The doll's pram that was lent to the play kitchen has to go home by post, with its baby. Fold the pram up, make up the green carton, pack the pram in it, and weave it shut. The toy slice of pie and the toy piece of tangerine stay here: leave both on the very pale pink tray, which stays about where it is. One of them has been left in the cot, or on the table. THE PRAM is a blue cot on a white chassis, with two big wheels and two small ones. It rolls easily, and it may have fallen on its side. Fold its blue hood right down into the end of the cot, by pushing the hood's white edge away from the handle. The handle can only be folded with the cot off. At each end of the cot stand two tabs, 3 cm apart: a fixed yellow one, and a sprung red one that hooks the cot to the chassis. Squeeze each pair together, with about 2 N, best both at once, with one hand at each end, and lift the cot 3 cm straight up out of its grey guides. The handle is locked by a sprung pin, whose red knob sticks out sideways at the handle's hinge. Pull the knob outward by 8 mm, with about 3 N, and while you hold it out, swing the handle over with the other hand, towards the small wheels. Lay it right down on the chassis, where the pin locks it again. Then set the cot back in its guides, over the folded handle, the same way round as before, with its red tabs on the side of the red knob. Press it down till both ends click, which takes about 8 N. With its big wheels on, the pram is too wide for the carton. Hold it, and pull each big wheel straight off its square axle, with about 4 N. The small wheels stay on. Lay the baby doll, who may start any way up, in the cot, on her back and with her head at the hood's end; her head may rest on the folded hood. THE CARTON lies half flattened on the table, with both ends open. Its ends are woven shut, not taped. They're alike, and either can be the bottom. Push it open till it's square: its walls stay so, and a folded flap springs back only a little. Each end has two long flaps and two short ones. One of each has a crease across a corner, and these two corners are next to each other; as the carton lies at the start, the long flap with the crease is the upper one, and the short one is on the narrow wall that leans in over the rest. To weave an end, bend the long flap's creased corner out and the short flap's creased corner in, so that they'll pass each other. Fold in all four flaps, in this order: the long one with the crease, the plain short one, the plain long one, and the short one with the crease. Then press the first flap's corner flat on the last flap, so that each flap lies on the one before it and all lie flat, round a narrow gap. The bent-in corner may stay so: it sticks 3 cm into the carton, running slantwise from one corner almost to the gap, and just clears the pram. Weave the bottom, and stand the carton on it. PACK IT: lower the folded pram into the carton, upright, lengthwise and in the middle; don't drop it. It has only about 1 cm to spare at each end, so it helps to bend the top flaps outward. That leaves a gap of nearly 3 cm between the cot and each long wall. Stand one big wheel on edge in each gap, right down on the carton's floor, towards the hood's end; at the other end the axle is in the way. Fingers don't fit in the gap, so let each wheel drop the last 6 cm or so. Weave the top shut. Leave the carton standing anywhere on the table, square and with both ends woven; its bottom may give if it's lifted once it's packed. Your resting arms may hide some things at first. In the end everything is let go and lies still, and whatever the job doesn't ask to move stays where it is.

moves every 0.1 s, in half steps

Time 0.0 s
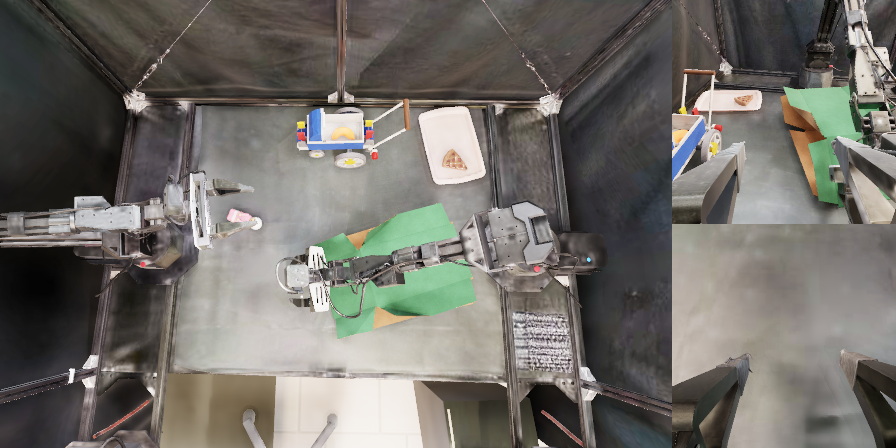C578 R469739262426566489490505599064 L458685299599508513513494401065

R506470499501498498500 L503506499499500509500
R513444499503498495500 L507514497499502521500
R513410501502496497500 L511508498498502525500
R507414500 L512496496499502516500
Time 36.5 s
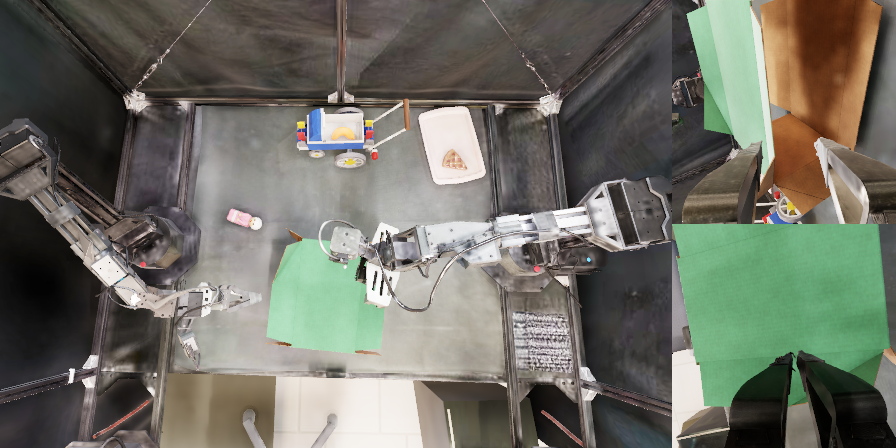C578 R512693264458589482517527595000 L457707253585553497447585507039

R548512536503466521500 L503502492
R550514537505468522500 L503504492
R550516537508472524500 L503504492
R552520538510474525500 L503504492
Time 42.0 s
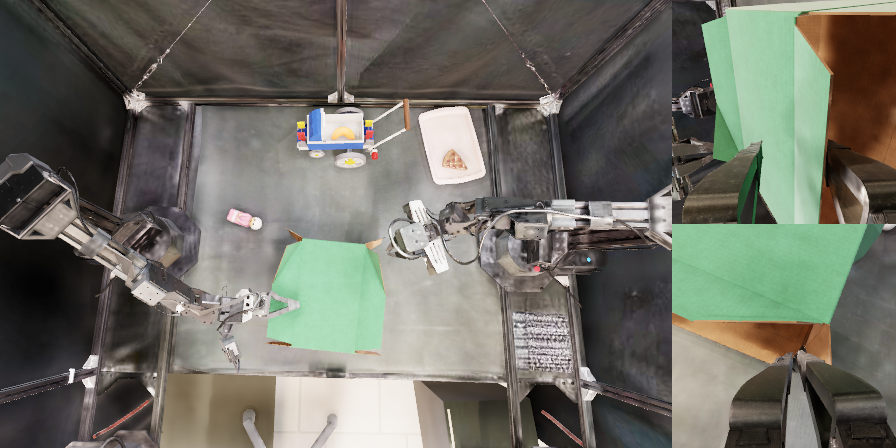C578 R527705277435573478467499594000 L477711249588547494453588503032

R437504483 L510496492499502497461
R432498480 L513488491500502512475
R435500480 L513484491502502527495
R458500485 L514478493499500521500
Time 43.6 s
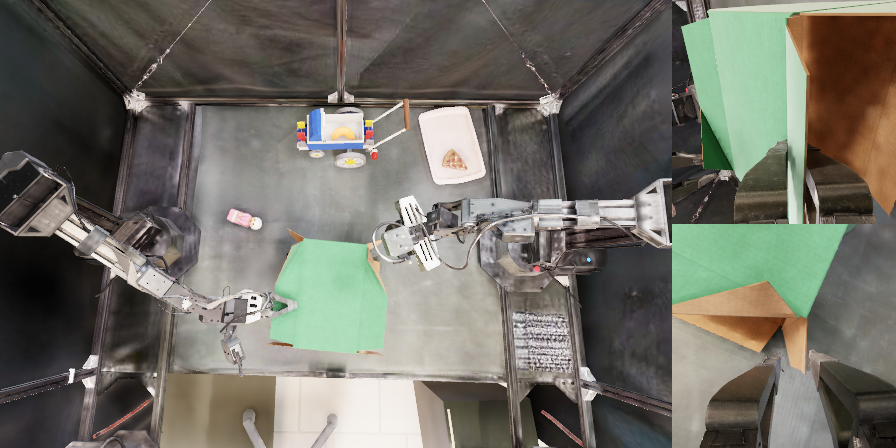C578 R527708283446584491465487593019 L477711248581559494441581504002

R513524532513506487510 L512486493
R508520531512506489506 L510486492
R505516525508504491500 L510486492
R503510518504504493500 L512486493
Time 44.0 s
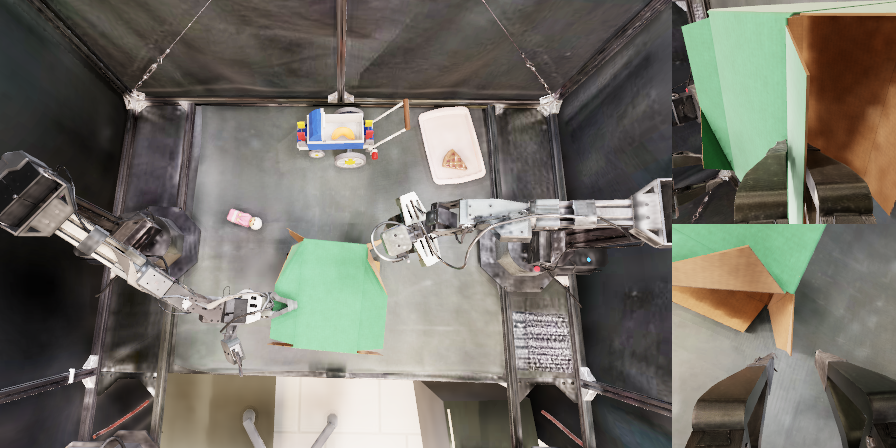C578 R529710288451587498464482592027 L477711248581559494441581504002

R497506512499506497500 L512486493
R496506507498506499500 L510486492
R495504504497506501500 L508490495
R496504500 L504496498501502498498
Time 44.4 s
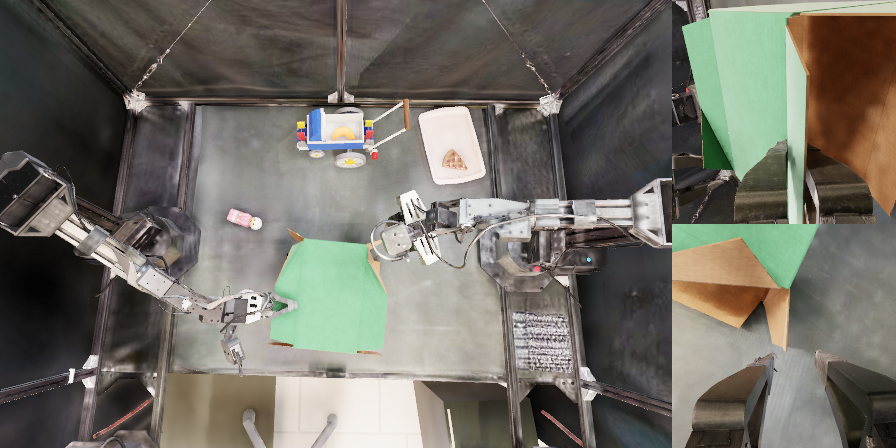C578 R529710289452587499464481591027 L477711248581559494441581504002

R497502498 L501502498
R499504497 L500506500504502500498
R497504498 L497508501
R498502496 L498506499
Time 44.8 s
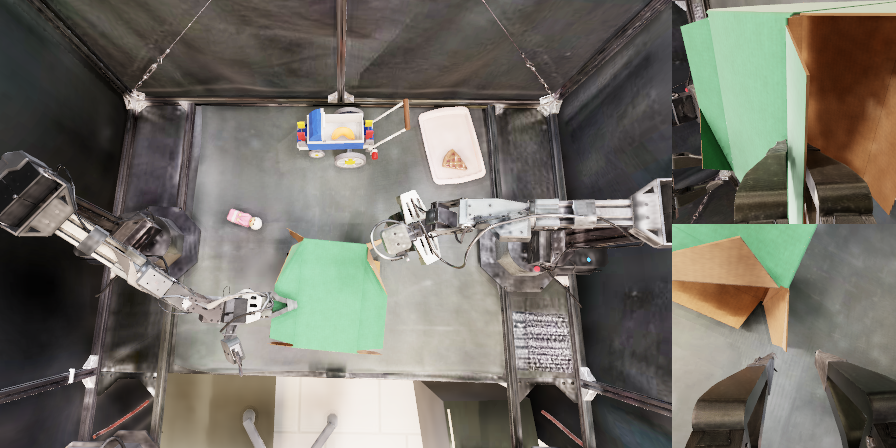C578 R529710289452587500465481592027 L477711249581559494441581504002

R499502497 L499504497
R499504497 L499504497
R498504496 L500502496
R498504496 L502502497
R498504496 L502502497
R499504497 L502502497
R498504496 L500504496
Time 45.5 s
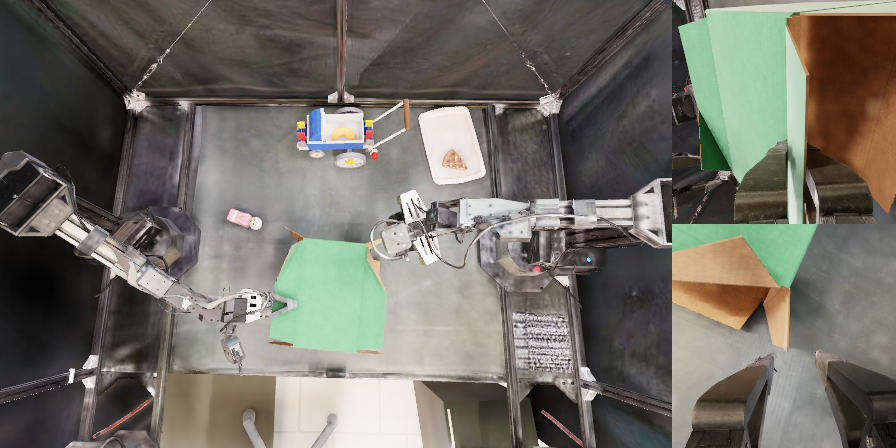C578 R529710289451587500465481592027 L477711249580559495441581504002

R499506497 L500502496
R499504497
R499504497 L500502496
R499506497 L501504498
R499504497 L500504496
R499506497 L500502496
R499506497 L500502496
R499504497 L500502496
R499504497 L500502496
R499506497 L500502496
R499504497 L500502496
R499504497 L500502496
R499504497 L500502496
R501506498 L500502496
R499504497 L500504496
R501504498 L500502496
R499504497 L501504498
R487524491505502489500
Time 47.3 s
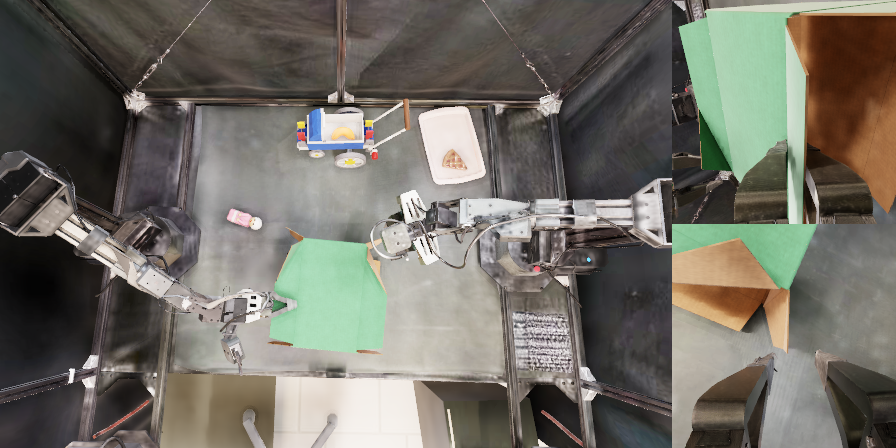C578 R529711289452588500467481592027 L477711249581559495441581504002

R474542486512502481500
R474548486511500483500 L500502496
R481548493506498490500 L502502497
R483542501 L501502498
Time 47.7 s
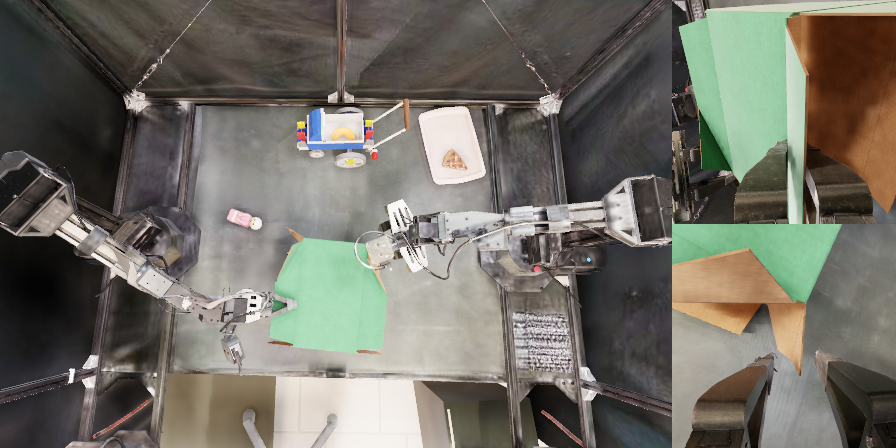C578 R526719287460591505465480591027 L477711249581559495441581505002

R480536501
R488526500 L500502496
R496514500 L499504497
R500508500
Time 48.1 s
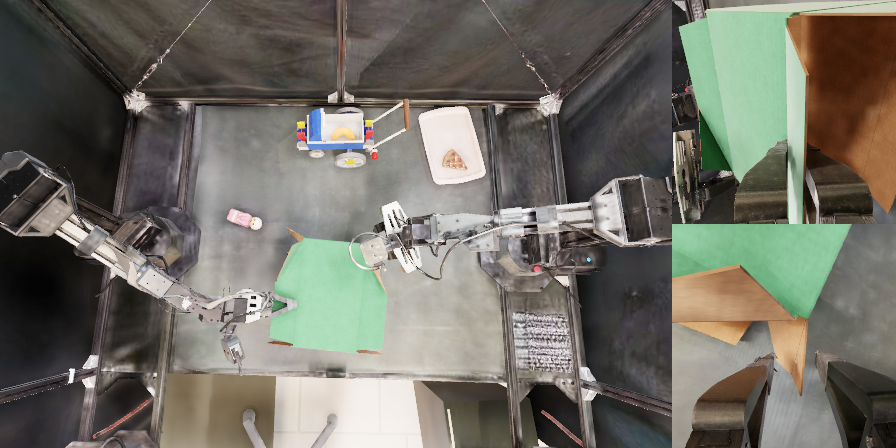C578 R524722287459591505465479591027 L477711249581559495441581505002

R503506499
R502506501498502499472
R503506499498502499472 L501504498
R502508501498502499486
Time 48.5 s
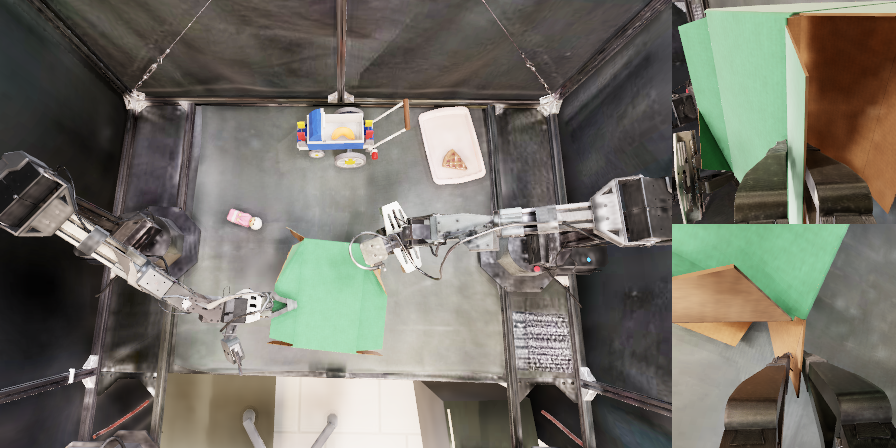C578 R524722287459591505465480592003 L477711249581559494441581505002

R502506501
R502504501
R502506501
R498504503511504509497
R497504505520508520497
R494502506528508527497
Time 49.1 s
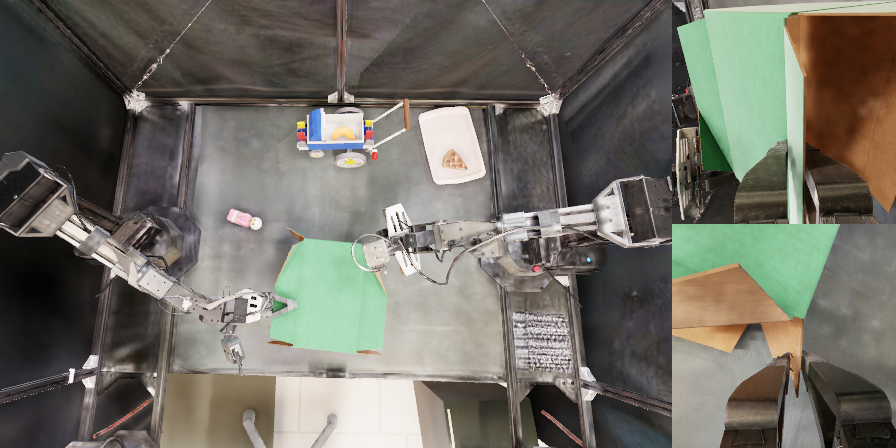C578 R523722288453587513473472592003 L477711249581559495441581506002

R494504506529506528497
R494506506530504527497
R493510507530504527497
R491510506528504527496
